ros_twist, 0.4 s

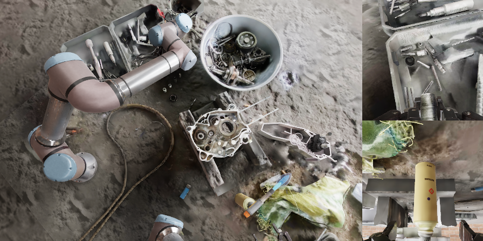R 427 -495 163, 31 85 -42, -94 34 0, 87. L 683 437 61, -37 32 -87, 63 77 1, 24. Camera 374 -68 1097, 14 15 -98, 71 -71 0

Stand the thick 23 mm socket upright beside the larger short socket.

right_twist: {linear: {x: 0.000, y: 0.000, z: 0.000}, angular: {x: 0.00, y: 0.00, z: 0.00}}
right_gripper: {position: 0.087}
left_twist: {linear: {x: -0.108, y: -0.122, z: 0.020}, angular: {x: -0.35, y: -0.93, z: 0.34}}
left_gripper: {position: 0.000}
